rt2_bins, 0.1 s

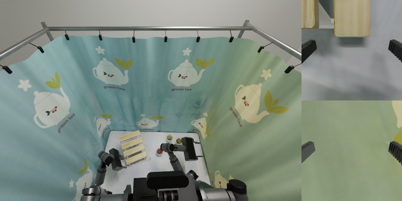R 326 -346 260, 13 -85 -51, 97 1 23, 92. L 326 288 64, 13 -35 -93, -94 -35 0, 92. Camera -73 70 1250, 70 -3 -72, -5 -100 0

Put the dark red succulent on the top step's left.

0 130 127 127 126 132 135 0 128 128 128 128 128 128 0
